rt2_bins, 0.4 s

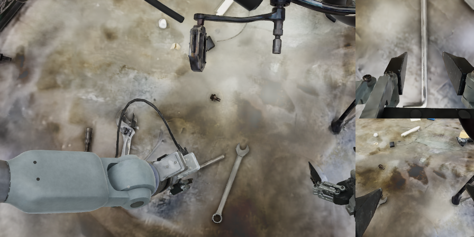R 299 -314 241, 78 25 -57, 30 -95 0, 101. L 285 -12 49, 18 -38 -91, -90 -43 0, 43. Camera 136 9 1332, 21 0 -98, 1 -100 0

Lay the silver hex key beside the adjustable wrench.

0 128 128 128 128 128 128 0 128 128 113 127 128 130 145
